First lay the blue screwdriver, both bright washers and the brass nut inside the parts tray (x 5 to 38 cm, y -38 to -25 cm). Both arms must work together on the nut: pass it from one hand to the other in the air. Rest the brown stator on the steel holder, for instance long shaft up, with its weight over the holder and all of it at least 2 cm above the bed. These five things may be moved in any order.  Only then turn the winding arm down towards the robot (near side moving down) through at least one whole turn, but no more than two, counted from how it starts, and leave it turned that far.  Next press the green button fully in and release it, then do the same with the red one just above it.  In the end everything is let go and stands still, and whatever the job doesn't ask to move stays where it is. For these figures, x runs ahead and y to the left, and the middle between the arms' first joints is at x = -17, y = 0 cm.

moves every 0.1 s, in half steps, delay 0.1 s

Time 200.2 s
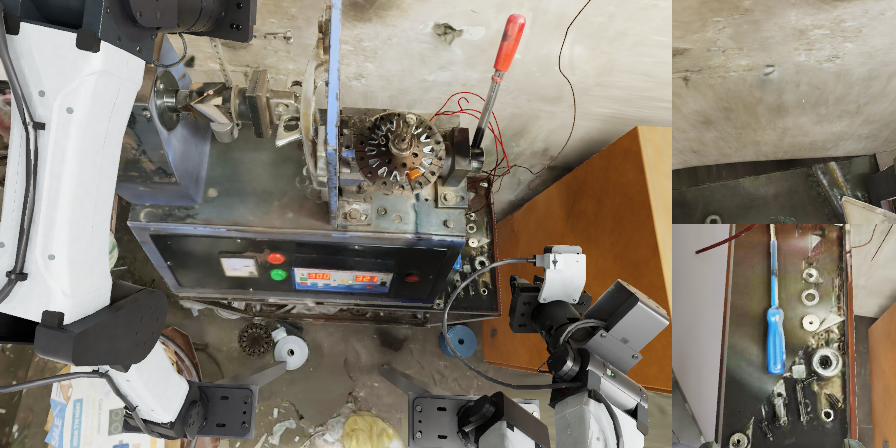C574 R579669279502577563600497501035 L473604351514575565598500479000

R493492511503496506500 L499538466488502501500
R493490513503496506500 L496534436482502502500
R493490513503496506500 L494536414478502504500
R493490513503496506500 L491540402474500504500
R493490513503496506500 L490546396475500506500
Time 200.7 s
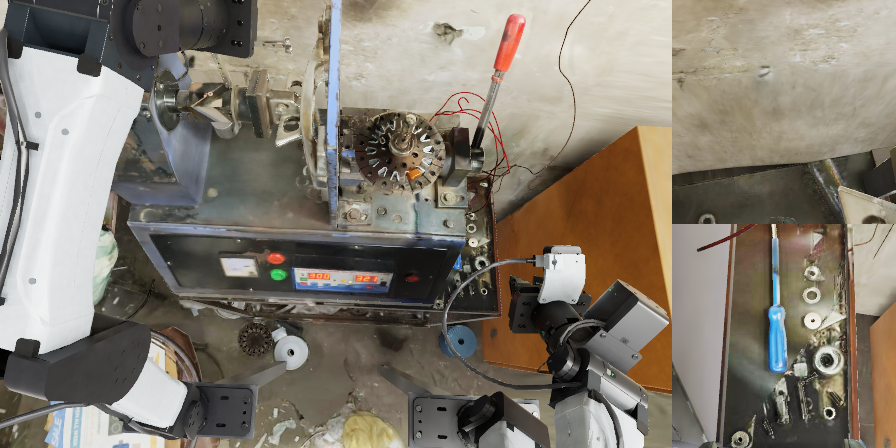C574 R579669279502578563600497501035 L473603345516572567598499478000

R493490513503496506500 L490550396475500506500
R495488513505496506500 L490556398480498506500
R495488513504496504500 L491558402486498503500
R493488513504496504500 L490564413496496502500
R493490513502496504500 L491566425506496499500
